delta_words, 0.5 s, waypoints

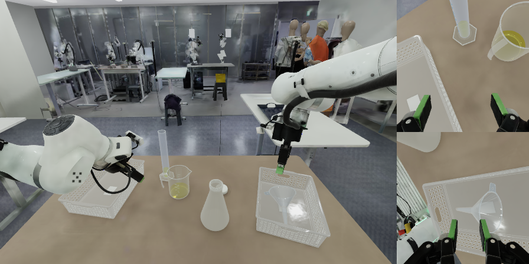R 299 432 547, -23 91 -35, 47 42 78, 33. L -251 458 557, 20 84 50, 84 12 -53, 84. Camera 591, 0 45 90, 100 1 0

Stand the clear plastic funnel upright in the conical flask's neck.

R right 25 down 32 away 10 tipnear 12 ccw 5 tipleft 3 close 1
